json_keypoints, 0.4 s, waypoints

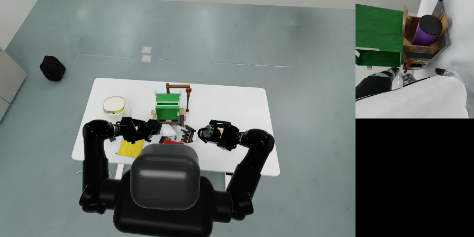R 430 -38 24, 64 76 -15, 0 -19 -98, 62, tips -26 124 205, -30 196 211, -39 127 163, -60 130 156, -82 134 150. L 345 32 -18, -46 -3 -89, 62 -72 -30, 84, tips 27 96 188, 24 210 191, 37 127 148, 58 132 141, 79 136 135. Camera -81 -48 1099, 47 2 -88, 4 -100 -1
{"right": {"points": [353.7, -129.1, 42.0, 429.9, -30.4, 64.3, 429.9, -45.9, -15.8], "thumb": [-25.7, 124.0, 204.8], "index": [-30.0, 196.4, 211.2], "middle": [-38.9, 127.3, 162.9], "ring": [-60.4, 130.3, 156.3], "little": [-81.5, 133.8, 150.2]}, "left": {"points": [399.8, 36.1, 89.0, 377.4, -5.3, -33.0, 312.4, 69.9, -2.2], "thumb": [26.6, 95.5, 188.0], "index": [24.3, 209.8, 191.3], "middle": [36.9, 126.8, 148.0], "ring": [58.3, 132.0, 141.4], "little": [79.5, 136.0, 134.9]}}

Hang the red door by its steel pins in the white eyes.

{"right": {"points": [353.6, -129.2, 42.0, 429.8, -30.0, 66.7, 429.9, -46.5, -18.1], "thumb": [-25.6, 124.4, 204.7], "index": [-30.1, 195.8, 211.4], "ring": [-60.3, 130.3, 156.2]}, "left": {"points": [394.7, 37.9, 86.9, 373.4, -5.0, -35.7, 305.8, 73.3, -3.5], "thumb": [26.6, 95.9, 188.0], "index": [24.4, 209.4, 191.5]}}
